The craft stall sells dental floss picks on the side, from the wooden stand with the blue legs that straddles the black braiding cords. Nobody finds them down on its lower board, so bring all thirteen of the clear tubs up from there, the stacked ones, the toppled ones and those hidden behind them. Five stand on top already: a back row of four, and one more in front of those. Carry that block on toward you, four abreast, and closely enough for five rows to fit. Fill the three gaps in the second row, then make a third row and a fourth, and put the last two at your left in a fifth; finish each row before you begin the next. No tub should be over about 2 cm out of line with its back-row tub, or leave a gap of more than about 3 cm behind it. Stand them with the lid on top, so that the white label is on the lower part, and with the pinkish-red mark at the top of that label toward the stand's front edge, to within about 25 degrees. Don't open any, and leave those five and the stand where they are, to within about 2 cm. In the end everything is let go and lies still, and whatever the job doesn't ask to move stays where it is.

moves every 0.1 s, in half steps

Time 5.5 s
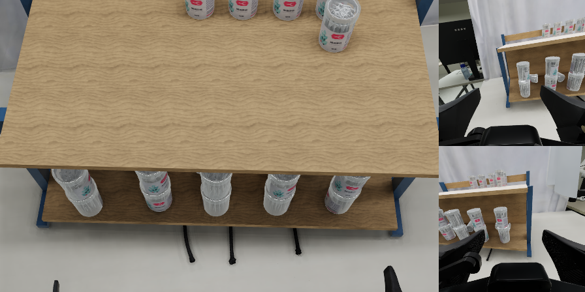C563 R572694300484511598598511515100 L430693291496508600599513503099

R484494503500490496500 L503502514494502500500
R468488506501480492500 L508506529488504497500
R443478512503468486500 L511504543488506495500
R429464515507462482500 L515494549490508495500
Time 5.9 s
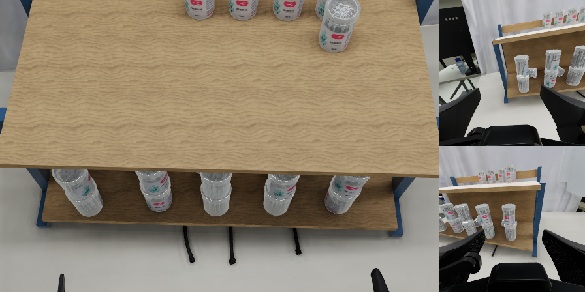C563 R566694301472515595596507527100 L430697295498518598599512500099

R419456515511460483500 L517492551494508494467
R415456514513458481500 L517492551494508494467
R413462512513460481468 L515496551494508494481
R411464510515460483468 L514498553496508494500
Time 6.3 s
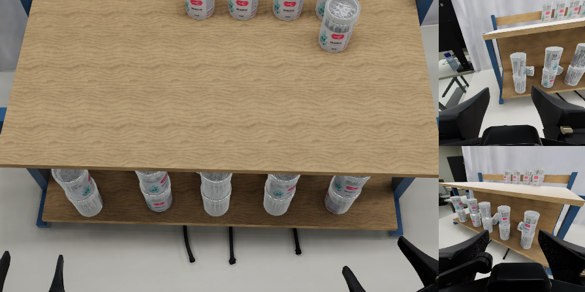C563 R552690303452516586587497549078 L433699303502525597599510496067

R409468508517460483482 L515502551496508494500
R409472506519460485500 L515504551498508494500
R408476500521458487500 L513506551498508494500
R406480496521454489500 L513506551498510494500
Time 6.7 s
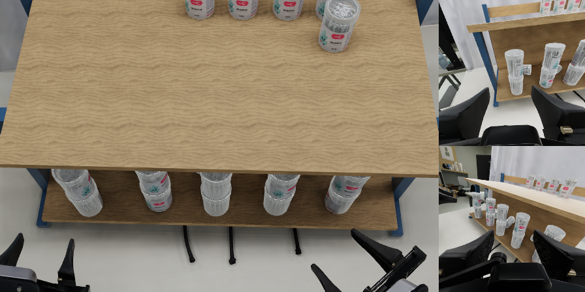C563 R539688303438516577576485564068 L435702309506530595599508492067

R406486490521452489500 L513508551498510494500
R409488488519452491500 L513510549500510494500
R438488492514466497500 L510502535502506494500
R448488493514470497500 L506500534502506494500
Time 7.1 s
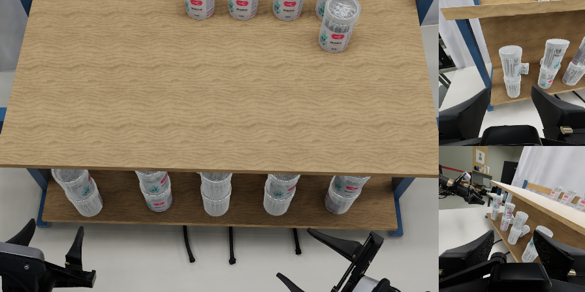C563 R525688302421514560555473579068 L437706316512534593599504486067

R450492493512470497500 L506504534500506494500
R452492495512470497500 L506502534502508494500
R456492495512472499500 L506504530502508494500
R464492496510476499500 L504502526502506494500
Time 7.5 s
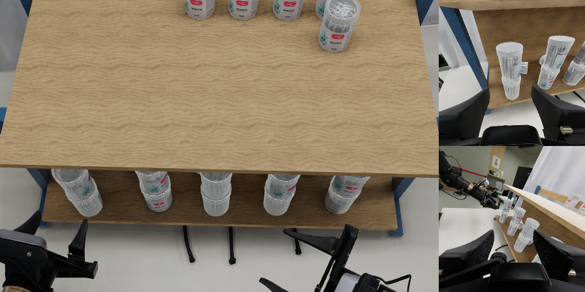C563 R518688301413513548542469585068 L438709321516536592598502482067

R470494496510480499500 L504498524502506496500
R474494498508484499500 L505498522502504496500
R476494498508484499500 L503496520
R478494499508486499500 L501496516
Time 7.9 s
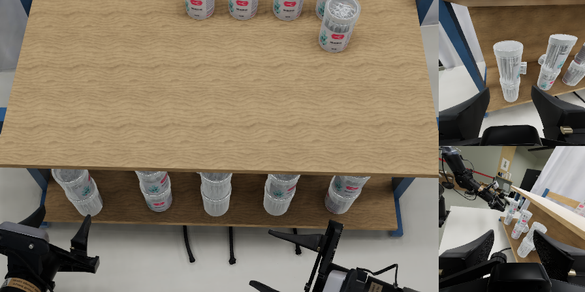C563 R514689300409514540534466588068 L438710323518537591598501480067

R478494499508484501500 L501494514504502496500
R484494499506488500500 L501492512
R490492499504492500500 L499490510
R492494499504494500500 L499490508
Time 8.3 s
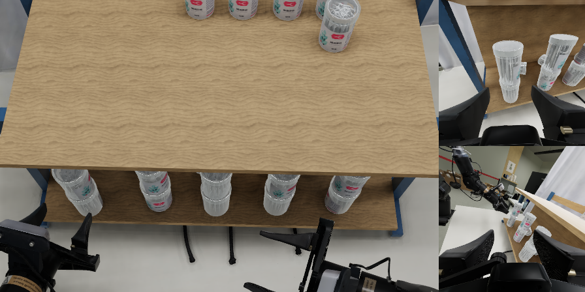C563 R512689300408514535528464589068 L438711324519537591598501479067

R494494502 L499490508
R496494502 L499492508
R498494502 L500492506
R498494502 L500496504
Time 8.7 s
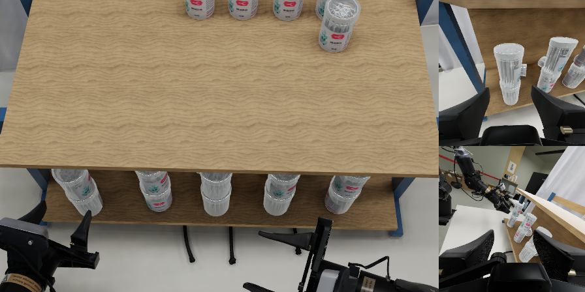C563 R511689300407514534527463589068 L438710325520535592598500479067

R498494502
R498496502
hold
hold
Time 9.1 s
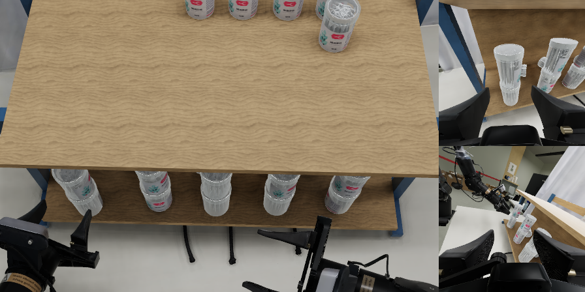C563 R511688300407513534527463589068 L438710325520535592598500479067

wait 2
L501504516
L504506532
L507512549
L510514559
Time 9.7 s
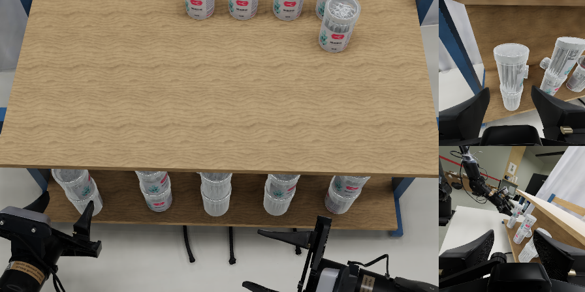C563 R511688300407513534527463589068 L439712330520535591598499479067

L510514553
L509510545
L508508533
L508506525
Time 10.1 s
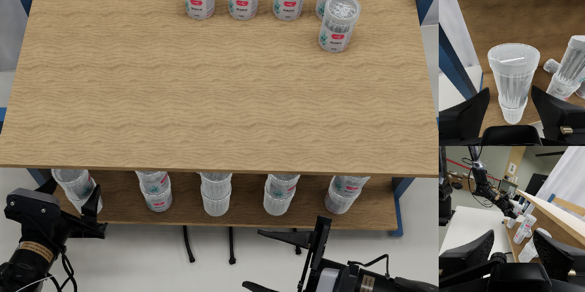C563 R511688300407513534527463589068 L440714338520535591598499479067

L505502514
L504500506
hold
hold
hold
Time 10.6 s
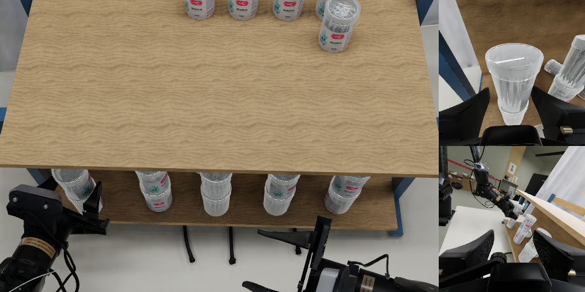C563 R511688300407513534527463589068 L440714339519535592598499480067

hold
L502500500502500500460
L502500500502500500460
L500498498502500500460
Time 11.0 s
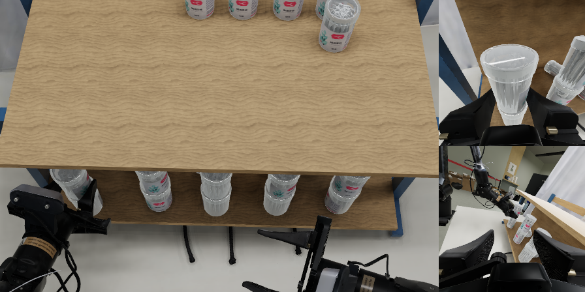C563 R511688300407513534527463589068 L441714339519534592598500479046

L500498498500500500460
L499490490500500500460
L497482484500500500460
L492478465
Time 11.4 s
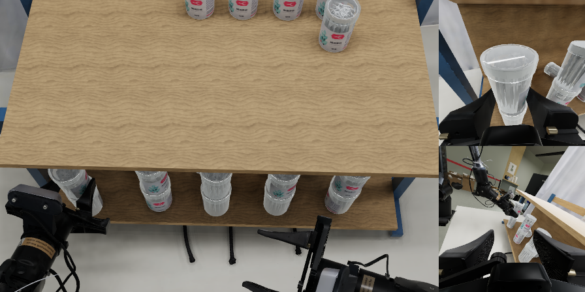C563 R511688300407513534527463589068 L440711338519533593598500480046

L491480451
L500482436496506502490
L507484428498510504490
L536490436501522508490
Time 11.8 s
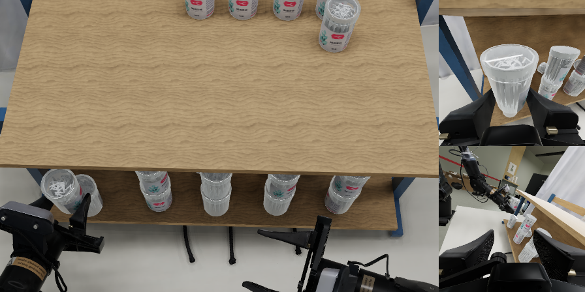C563 R511688300407513534527463589068 L440707330521532592597501477046

L560494448503532512490
L577496461507538515490
L586494468509542513490
L592494472511544513490
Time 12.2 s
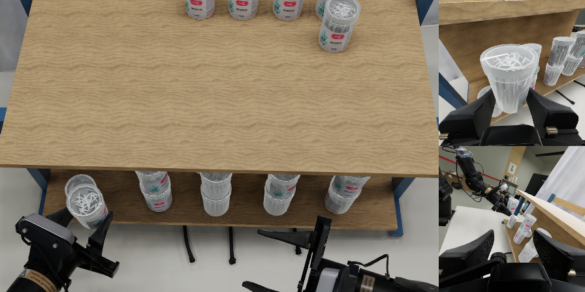C563 R511688300407513534527463589068 L453706323539531587590508457046

L592494474513546515490
L592494474513546515490
L592494476513546515490
L592492478515546513490
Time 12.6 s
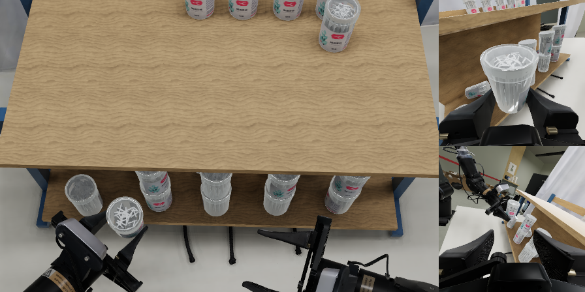C563 R511688300407513534527463589068 L465705320555529578577517439046

L592492478515546513490
L592492478515546513490
L590492476515546513490
L588494476515544513490
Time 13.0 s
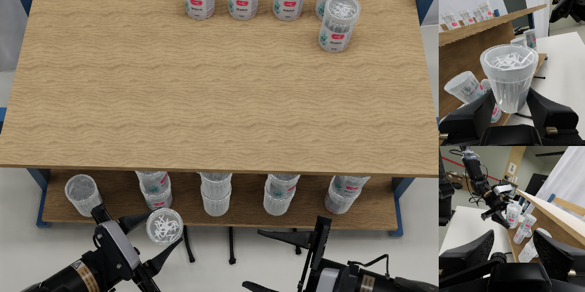C563 R511688300407513534527463589068 L482704316573528562555529422046

L580496477513540511490
L559498482511530509490
L549498485510526507490
L543498487508522507490
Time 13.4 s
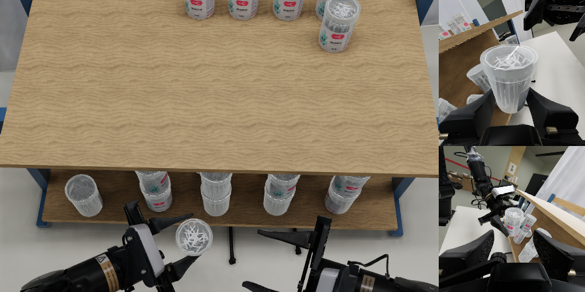C563 R511688300407513534527463589068 L492704313582529550540536415046

L539498487508520505490
L531498488506516504490
L525500492504514504490
L522498493504512502490
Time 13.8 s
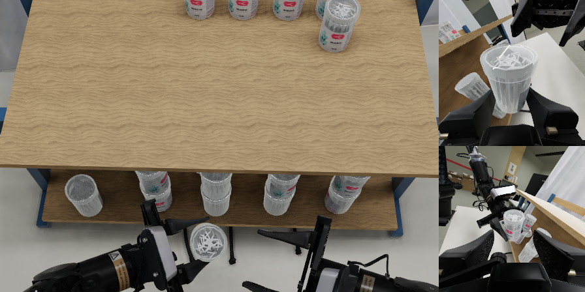C563 R511688300407513534527463589068 L497704312585529544532539414046

L520500493504510502490
L518500493504510502490
L516500493504510502490
L514498495502508502490
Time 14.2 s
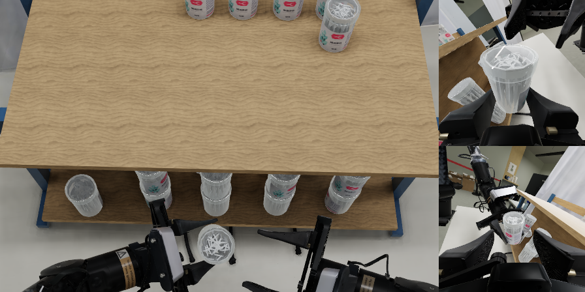C563 R511688300407513534527463589068 L500704311587529541527541413046

L512498495502508502490
L508498497
L504500496
L502502498
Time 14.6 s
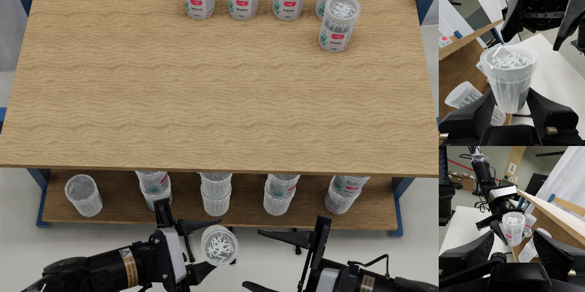C563 R511688300407513534527463589068 L501704311587529539525542413046

hold
hold
hold
hold
R484502507502498498500
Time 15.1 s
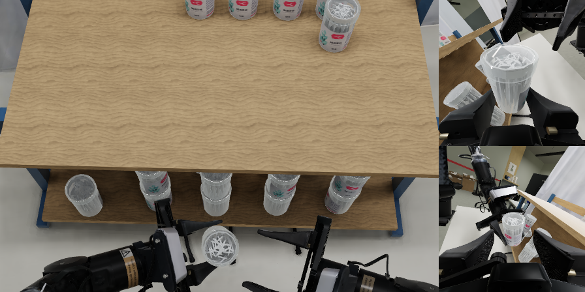C563 R511688300407513534527463589068 L501704311588529538524542412046

R469502512502494494500
R451502519504494494500
R442506524502496494500
R448510523
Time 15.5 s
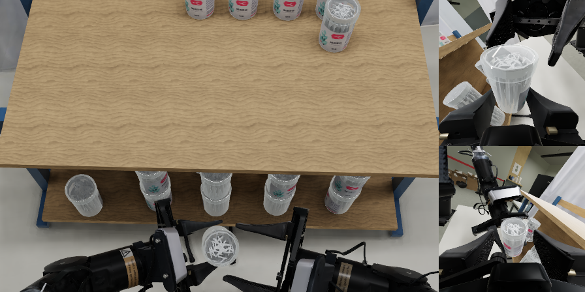C563 R503689303406515529522461589068 L501704311588530538524541412046

R457510519
R469508514
R475506512
R485504509
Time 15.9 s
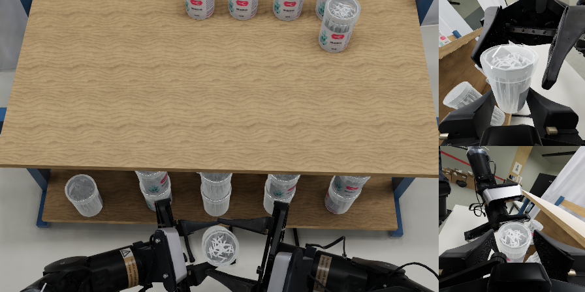C563 R498690304406515529521460589068 L501704311588530538524541412046

R494502506
R498502504
R500502504
hold
R500504502
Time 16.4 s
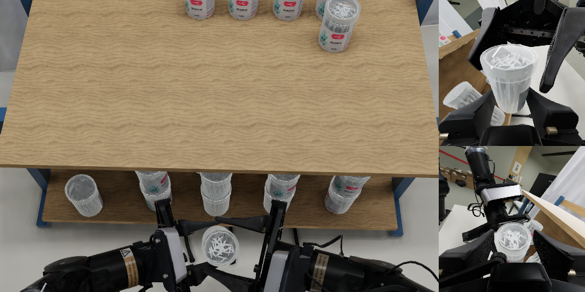C563 R497690305406516530522460589068 L501704311588530538524541412046

R500502502500502498460
R500502502500502500460
R500500500500500500460
R500500500502500500460
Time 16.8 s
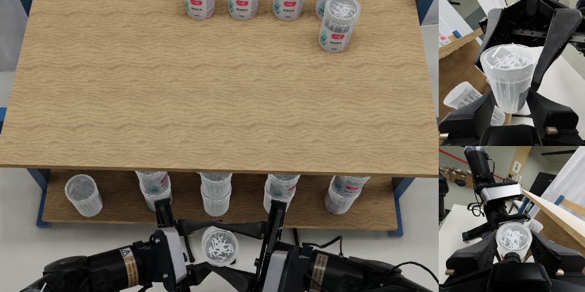C563 R497690305406516530522460589051 L501704311588530538524542412046

R502500500500500500460 L500500498500500500519
R500500500500500500460 L498498498500500500519
L488496493500500500516
L479494491
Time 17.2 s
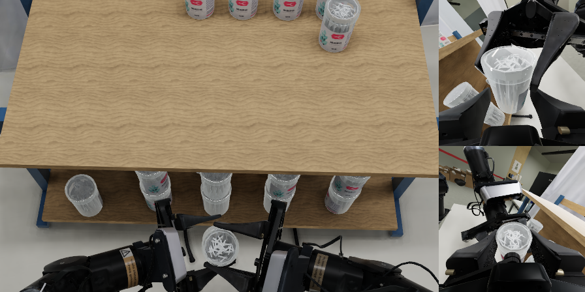C563 R497690305406516531522460589051 L501703311588529538524541412064

L463490481
L449490477
R502482504498508502490 L438490472498498502500
R501462508496514506490 L430488467498496502500
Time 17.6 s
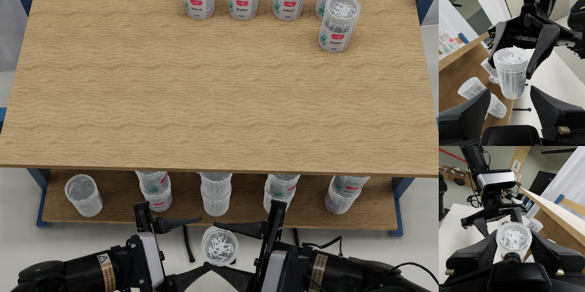C563 R497690305407517532523461589051 L492700308588528539525542413064

R503434514493524508490 L431496477496486500500
R505412518491528511490 L437504490492478497500
R509404523489530513490 L444514504490470497500
R510406525487532513490 L449516513488466495500
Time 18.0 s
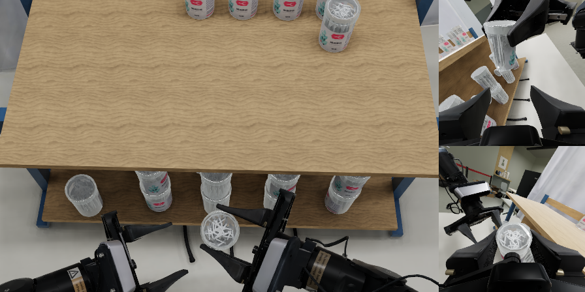C563 R497678309412515545538466586051 L483700306584528547535538414064

R512408527485530511490 L451518519488464495500
R514410529485528509490 L448520525488460495500
R518414535487526507490 L448522527486460495500
R519418543488526505490 L448524527486458495500
